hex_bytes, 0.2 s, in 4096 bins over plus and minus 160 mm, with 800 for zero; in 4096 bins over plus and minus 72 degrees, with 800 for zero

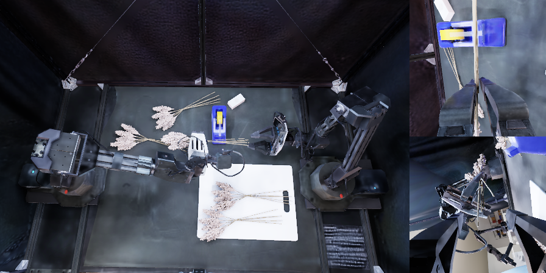R 166 851 297, -100 -2 0, -2 96 -28, 54. L -8 848 293, 25 70 67, 0 69 -72, 2. Camera 971, 0 94 34, 100 0 0

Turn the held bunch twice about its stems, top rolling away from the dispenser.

8007FC9388008019D9307800800800800800800FFF
